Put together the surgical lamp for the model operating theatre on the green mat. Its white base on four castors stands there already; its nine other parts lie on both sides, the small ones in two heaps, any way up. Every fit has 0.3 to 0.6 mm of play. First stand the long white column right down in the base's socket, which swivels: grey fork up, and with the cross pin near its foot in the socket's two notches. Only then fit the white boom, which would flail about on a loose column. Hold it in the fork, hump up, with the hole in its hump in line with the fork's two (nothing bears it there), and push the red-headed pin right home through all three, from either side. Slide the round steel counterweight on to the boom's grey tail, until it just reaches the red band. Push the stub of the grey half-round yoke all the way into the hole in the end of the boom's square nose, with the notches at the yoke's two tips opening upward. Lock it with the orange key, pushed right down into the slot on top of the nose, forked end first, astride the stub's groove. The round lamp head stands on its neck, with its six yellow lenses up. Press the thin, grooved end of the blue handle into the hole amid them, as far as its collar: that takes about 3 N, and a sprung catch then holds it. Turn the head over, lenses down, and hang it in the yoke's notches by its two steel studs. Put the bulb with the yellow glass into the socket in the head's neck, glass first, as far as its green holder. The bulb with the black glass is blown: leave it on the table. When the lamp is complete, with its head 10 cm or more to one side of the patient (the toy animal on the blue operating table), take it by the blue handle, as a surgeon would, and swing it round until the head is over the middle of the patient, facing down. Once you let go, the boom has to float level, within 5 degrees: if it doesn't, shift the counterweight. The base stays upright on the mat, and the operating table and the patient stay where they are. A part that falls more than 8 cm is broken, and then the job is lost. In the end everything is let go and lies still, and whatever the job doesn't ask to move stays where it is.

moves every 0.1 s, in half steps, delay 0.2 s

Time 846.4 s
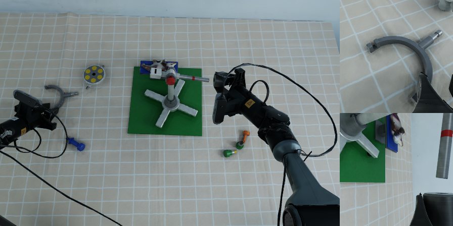C566 R535686358456542579504412548038 L407726352534566567589500455029

R492498496
R494498498
R496498498
hold
hold
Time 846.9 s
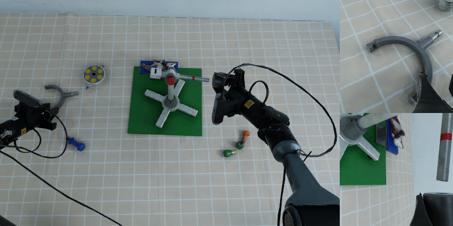C566 R535686357454541579506413549038 L407726352534566567589500455029

hold
R496494500
R492490498500502502490
R494490500
R500494502
R506500504
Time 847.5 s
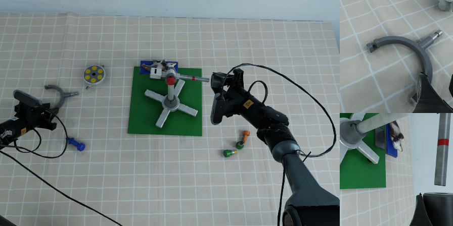C566 R533685357453540579507413549038 L407726352534566567589500455029

R508500504
R508500504
R508500504
R506500504
R504500504
hold
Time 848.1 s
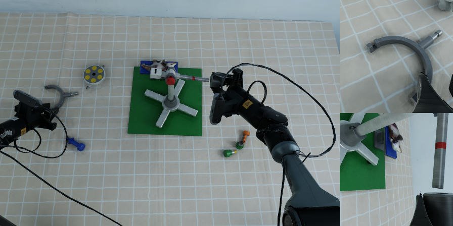C566 R533685357454541579507413549038 L407726352534566567589500455029

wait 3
R496500502
R492502502
R490502500
R490502500
R492504500
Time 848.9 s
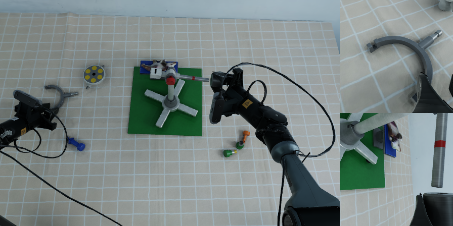C566 R533684357455540579507413549038 L407726352534566567589500455029

R492504500
R492506500
R494508500
R494510500
R494512500
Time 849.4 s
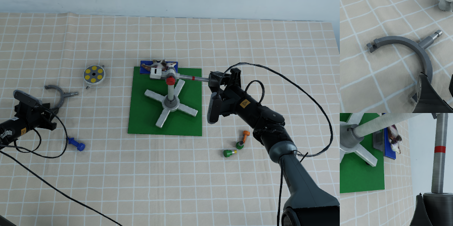C566 R532684357455540580507413548038 L407726352534566567589500455029

R494516500
R494518500
R494520498
R494522498
R494522496
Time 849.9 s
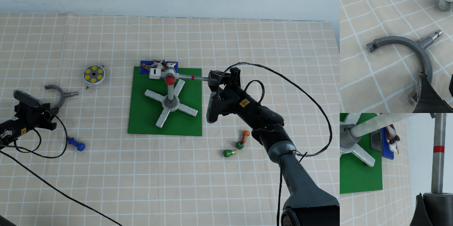C566 R531684358455539580508412547038 L407726352534566567589500455029

R494522496
R494520496
R494520496
R494520496
R494518496
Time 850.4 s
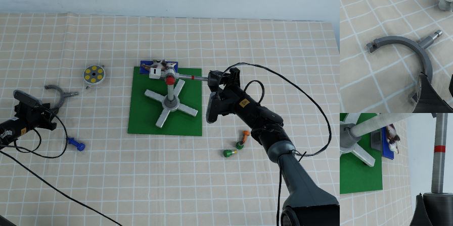C566 R531684358455539581508412547038 L407726352534566567589500455029

R496516496
R498510498
R498506498
R498504498
R498504498
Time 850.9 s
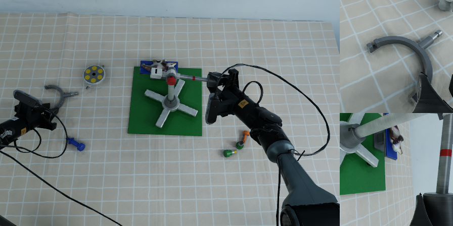C566 R531686358455540580508413548038 L407726352534566567589500455029

R498504498
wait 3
R500500500500500508490
R500496502503498518490
R492494502503498522490
R482492503503498520490
R476490503503500512490
R470488503
R474490503
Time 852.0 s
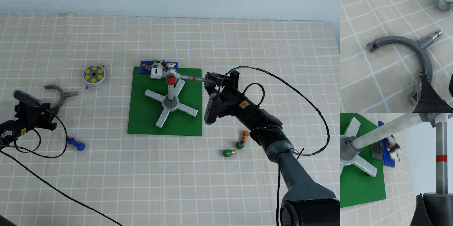C566 R528686358450534580517414547038 L407726352534566567589500455029

R480490503
R484492507
R484492507
R484492507
R486492507
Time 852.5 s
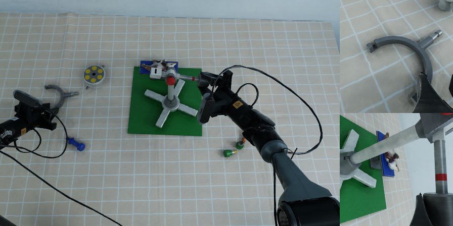C566 R523685357449533579518414547038 L407726352534566567589500455029

R488492507
R490494506
R490494504
R494494504
R496494506
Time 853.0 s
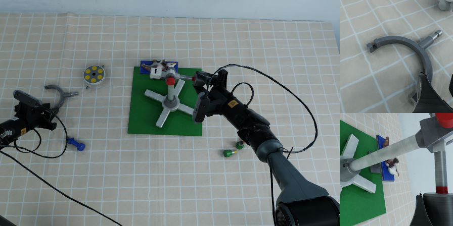C566 R520684358449533579518414547038 L407726352534566567589500455029

R498496506
R500496506
R500496504
R500496504
R500496504
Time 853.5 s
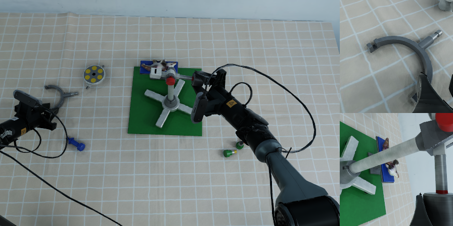C566 R520684358449533580518414547038 L407726352534566567589500455029

R502496504
R502498502
hold
hold
hold
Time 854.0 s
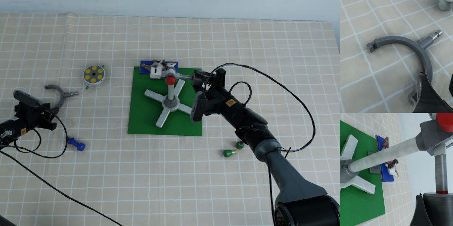C566 R520684358450533580517414547038 L407726352534566567589500455029

R504500500500500502490 L509510516
R506502502500500504490 L518522533502500500500
R506504500500500506490 L518524537
R504506500500500508490 L514516537
R504504498500500508490 L508510532
R504504498 L507512528
R504504498498500504516 L505510520
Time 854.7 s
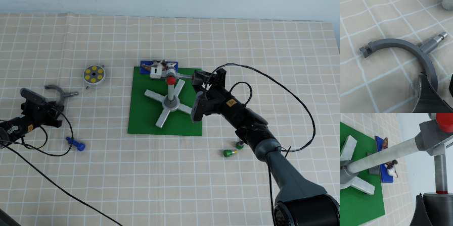C566 R520684358449531580519413546038 L410731357534565567589499455029

R504504498498500502516 L503506512
R504504498498500502513 L500502506
R504506498 L500502504
R504508498 L500502504
R504508498 L500502504
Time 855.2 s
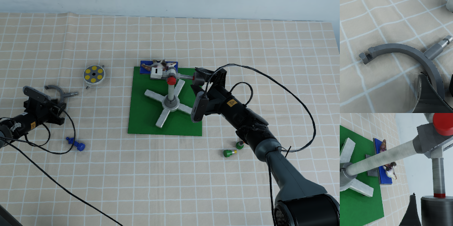C566 R520683358448530580520414546051 L410732359534565568589500455029

R502506498
R513496483
R522486465500500496500
R546484460492512496490 L500496502
R564484463486526499490 L500496502
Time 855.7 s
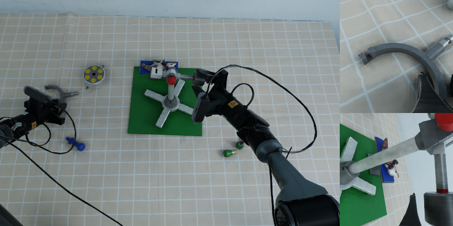C566 R522684356449532580521415548051 L410732359534566567589500455029

R579506484472546507494 L500496502
R588528502465560514500
R590544504459566520500
R590552498457570522500
R581552484455570524500
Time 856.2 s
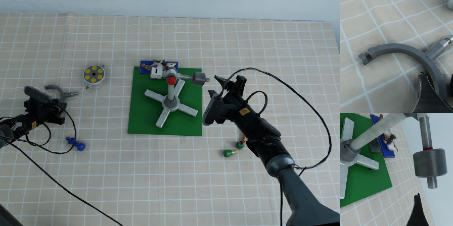C566 R537686353471544585539425553042 L410732359534566568589500455029

R577552472457570524500
R570548459457568524500
R566546449459568522500
R557548443457568520500
R549548440457570522500
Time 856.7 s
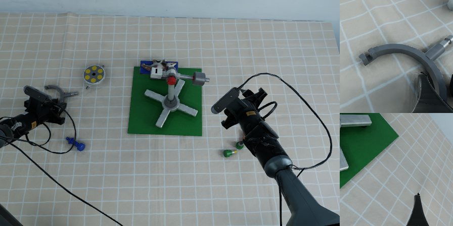C566 R554699346504569572577452542042 L410732359534566568589500455029

R543544446457570520500
R538548452457570520500
R528550459455570518500
R520548465455568518500
R513548471453568518500
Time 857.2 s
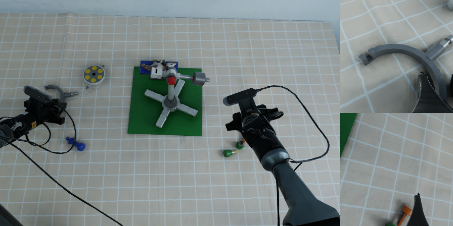C566 R562707337521586546595470513042 L410732359534566568589500455029

R509546476453570516500
R501546482453566516500
R495544484453562514500
R493534484461548512500
R493526484468536508500
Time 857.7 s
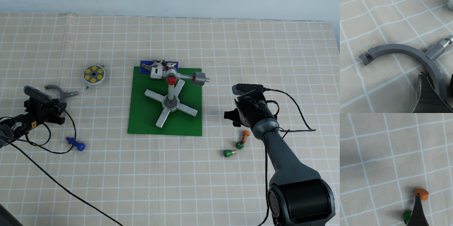C566 R564716335522597508595480475042 L410732359534566568589500455029

R495512486480520505500
R496504490488510501500
R498500492494504500500
R500498494
R500500494
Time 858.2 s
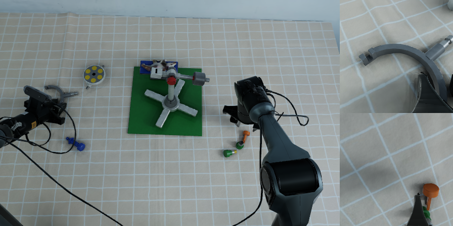C566 R563720334519598493590480462042 L410732359534566568589500455029

R500500494
R500500494
R500500496
hold
hold
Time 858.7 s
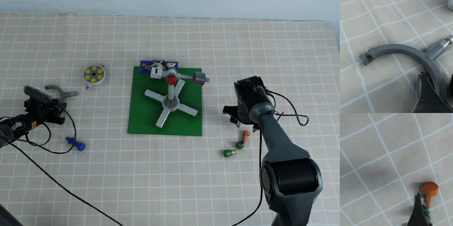C566 R563720333519598492590479462042 L410732359534566568589500455029

hold
L498500500500500500471
L498500500500500498471
L498500498500500498485
L498500498500500498488
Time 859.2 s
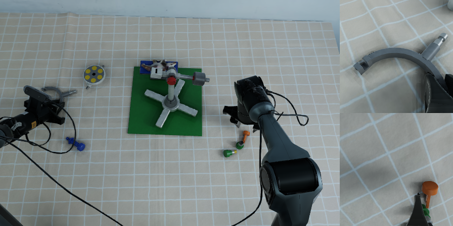C566 R563720333519598491590479462042 L410732359534566568589501455013

L500486498500500498488
L502470500500500498488
L502450500
L500436500
L498454500
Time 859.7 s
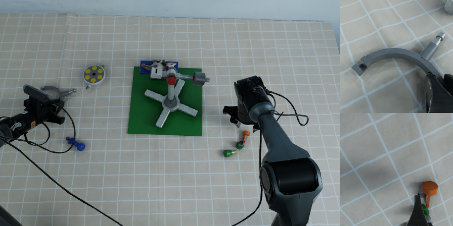C566 R563720333519598491590479462042 L411727359535565567589500454012

L496476498
L496494498
L496500500500498500490
L496498500500498500491
L496498500500498500491
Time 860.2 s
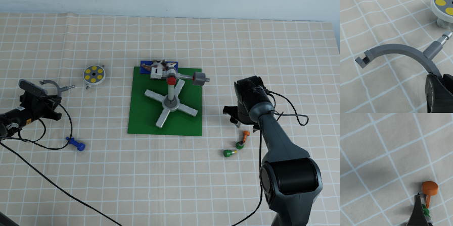C566 R563720333519598491590479462042 L411723359535565567589500454010

L496498500
L496500500
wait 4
R498494494502496510491 L493486518506496508491
R495488486505492520491 L488472537515492513491
R497486480509490530495 L483452555523488521491
R495484480516488535500 L483438563527486527491
R495488486516490531500 L489444553523488523491
R500496490516492531500 L488442549521486523491
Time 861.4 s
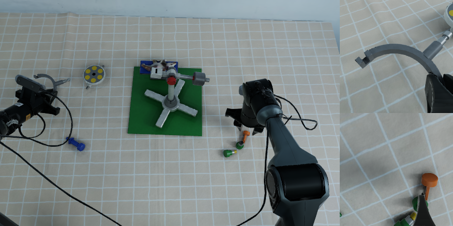C566 R563718329504600494594494465033 L407716367522560576591514462010

R502504492516492533500 L488436549519484525491
R504508494515494529500 L490440543517486523491
R504522498515496525500 L494432538513484523491
R504536502517500521500 L500426534511480523491
R504536504515500517500 L503432530509482522491
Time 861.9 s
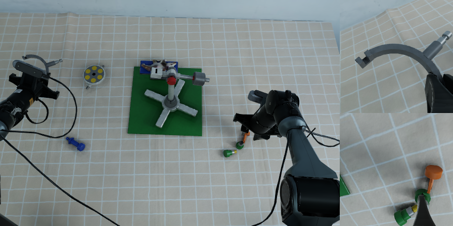C566 R563720327485599500594514468033 L404706376506554584591531473010

R498534508510500509500 L525434515501486518491
R494532508506498504500 L544438504491488514491
R494526506 L542454498490492508491
R494524504 L556466489486502503491
R492522502 L569476481482508499491
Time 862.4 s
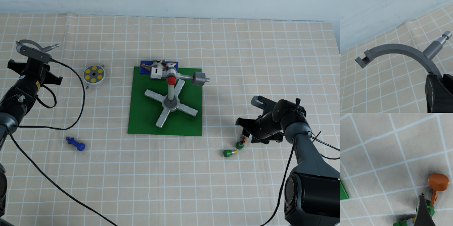C566 R563727327478597505592523468033 L408693379490554584589543484010

R492522502 L581478474478512497491
R494516502 L593478469480518495491
R494510502 L593478467482522493491
R494506502 L593482467484524491491
R494504500 L567486479490518494491
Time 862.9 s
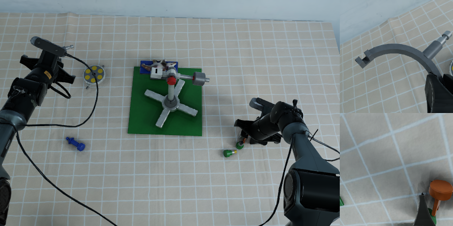C566 R563730328478597506592523468033 L422689374497565576589537472010

R496504500 L567484477492520494491
R496504500 L573482472490522492491
R496504500 L587478468490528491491
L567480477494522494491
L567480473494524494491
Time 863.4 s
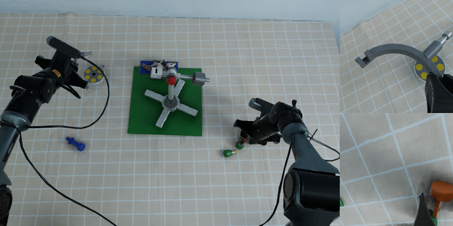C566 R563730328478597506592523469033 L438686367512572568586527456010

L571478469494526492491
L582474462494530490491
L563478473496522492491
L563476471498524492491
L566474465498526492491
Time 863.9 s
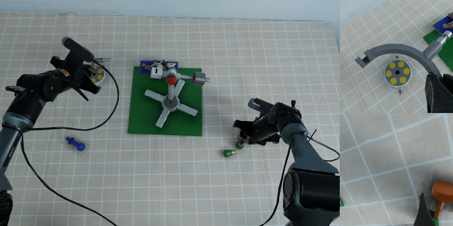C566 R562730328478597506592523469033 L449683361525574562580520443010

L574470460498530490491
L559476471498522492491
L551482477500518494491
L547486480500516494491
L547488482500514494491
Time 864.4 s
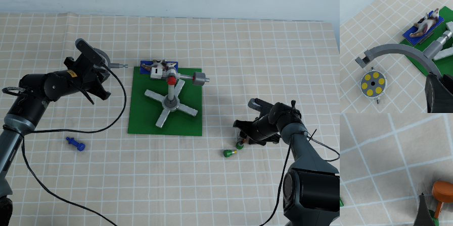C566 R562730328478597506592523469033 L460679355538574555572514432010

L543488482500514494491
L531490488502510496491
L528494493502506496491
L526496495502504496491
L528498497
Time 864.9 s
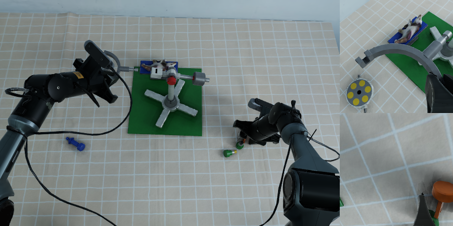C566 R562730328478597506592523469033 L466678352543574552569510428010

L526498499502504496491
L526498501502502494491
L526498503502500494491
L522500503
L516502505
